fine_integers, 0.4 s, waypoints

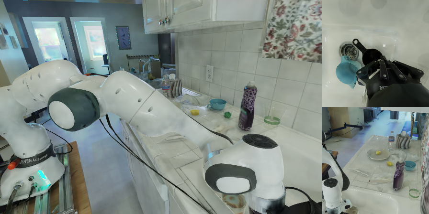R 532 -621 71, 7 -20 -98, -100 4 -8, 5. Camera 165 -692 630, 47 79 -39, 84 -53 -6
53154,-62074,7110,20984,-21967,3058,455

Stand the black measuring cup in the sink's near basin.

53901,-62384,5831,21080,-21888,3378,1
